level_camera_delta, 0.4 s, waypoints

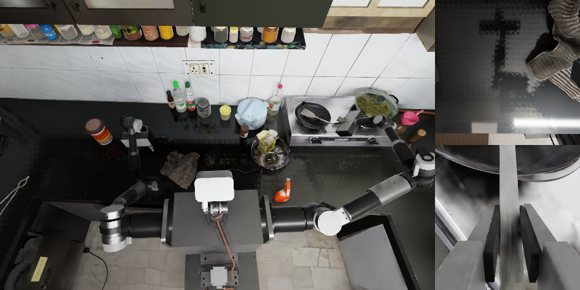R 682 1149 788, -24 84 49, 60 -26 75, 11. L -447 1163 637, 3 100 3, 100 -4 2, 82. Camera 1358, -2 87 50, 100 2 0

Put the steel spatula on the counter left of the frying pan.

R471452493499501501489 L500500500500500500499
